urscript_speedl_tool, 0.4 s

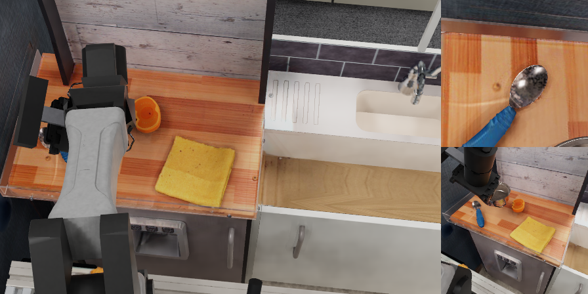R -190 965 481, -49 83 27, 12 -24 96, 4. Camera 1128, 0 90 44, 100 0 0

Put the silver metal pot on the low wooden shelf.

speedl(in_tool([-0.178, 0.041, -0.116, -0.63, -0.30, 1.09]), a=5)
rq_move(255)
